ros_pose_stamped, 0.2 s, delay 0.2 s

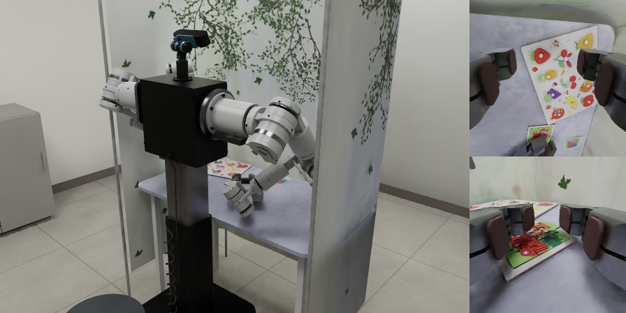R 475 88 36, 77 63 -10, 63 -78 -5, 44. L 442 434 117, 26 0 -97, 96 -3 26, 102. Camera -1083 -1141 869, 72 60 -34, 64 -77 0
right_pose: {position: {x: 0.4753, y: 0.0876, z: 0.0357}, orientation: {x: -0.704, y: -0.229, z: -0.627, w: 0.243}}
right_gripper: {position: 0.0445}
left_pose: {position: {x: 0.4425, y: 0.4337, z: 0.1174}, orientation: {x: 0.710, y: 0.692, z: 0.093, w: 0.094}}
left_gripper: {position: 0.1020}

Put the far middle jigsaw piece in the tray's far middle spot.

right_pose: {position: {x: 0.4790, y: 0.1004, z: 0.0368}, orientation: {x: -0.705, y: -0.225, z: -0.627, w: 0.244}}
right_gripper: {position: 0.0441}
left_pose: {position: {x: 0.4423, y: 0.4336, z: 0.1171}, orientation: {x: 0.710, y: 0.692, z: 0.093, w: 0.094}}
